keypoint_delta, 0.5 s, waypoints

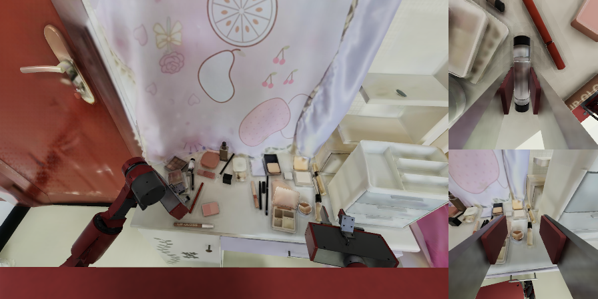R 289 541 237, 17 42 89, 98 0 -18, 40. L -157 692 338, 18 97 16, 66 0 -75, 18. Base. Head 0 50. Camera 708, 0 76 65, 100 0 0

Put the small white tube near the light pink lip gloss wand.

R500500500504500499495500501 L502409500495499505504499495 B500500500 E500500
